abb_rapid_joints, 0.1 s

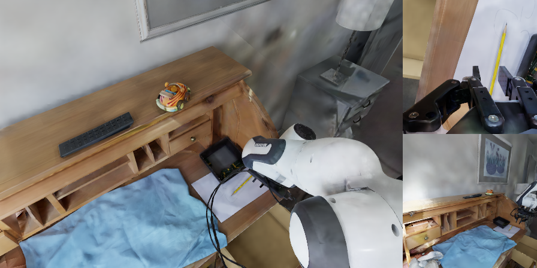R joints -8 12 -27 -133 33 148 13, 465 -296 310, 23 8 -97, 93 27 24, 30. Camera 170 206 1171, 54 -41 -74, -61 -80 0
MoveAbsJ [-8.0,12.2,-26.6,-132.8,33.2,148.4,13.0], vmax, fine, tool0;
g_MoveTo 30.1;

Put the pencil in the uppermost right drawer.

MoveAbsJ [-5.2,17.0,-26.8,-128.7,31.4,151.5,22.3], vmax, fine, tool0;
g_MoveTo 30.4;
